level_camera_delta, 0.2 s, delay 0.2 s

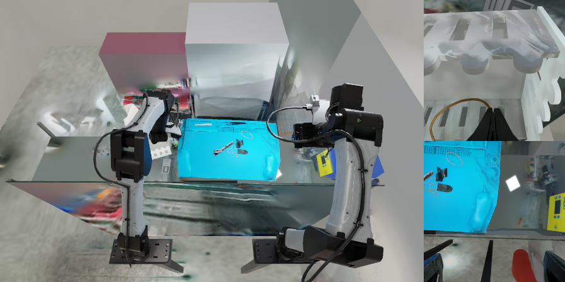R 288 580 380, -2 89 46, 100 1 3, 80. L -243 812 516, -33 94 -8, 29 2 -96, 2. Camera 886, 0 84 54, 100 0 0

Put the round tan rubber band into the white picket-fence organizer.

R500500500500500500500 L500525497499501499498
